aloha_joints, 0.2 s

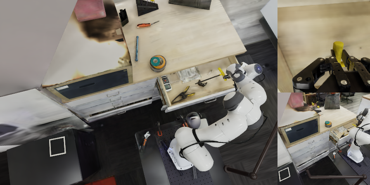R joints -73 53 18 -87 0 142 -59, 413 -587 -86, 23 7 -97, 7 99 9, 21. Camera 115 285 1269, 27 -9 -96, -29 -96 0
[-1.268, 0.922, 0.307, -1.525, -0.003, 2.485, -1.023, 0.24]

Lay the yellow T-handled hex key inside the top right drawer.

[-1.266, 0.988, 0.299, -1.492, -0.004, 2.519, -1.033, 0.00]
